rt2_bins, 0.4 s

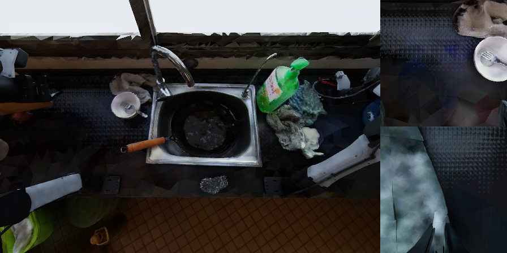R 389 -623 22, 33 12 -93, 11 -99 -9, 9. L 275 447 302, 46 1 -89, 2 -100 1, 98. Camera 30 1 725, 30 1 -95, 0 -100 -1

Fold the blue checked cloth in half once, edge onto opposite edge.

0 130 112 163 128 127 136 240 128 128 128 128 128 128 0
